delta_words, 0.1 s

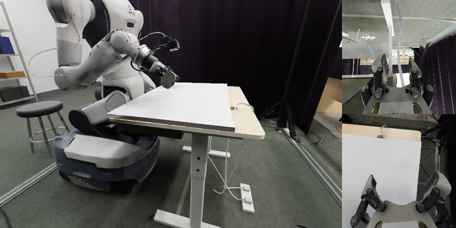R 24 100 588, 80 58 -14, -15 -2 -99, 126. L -39 460 1359, 66 73 -17, 24 0 97, 56. Camera 222, -1 36 93, 100 2 0

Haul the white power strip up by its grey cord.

L away 1 tipaway 0 close 42
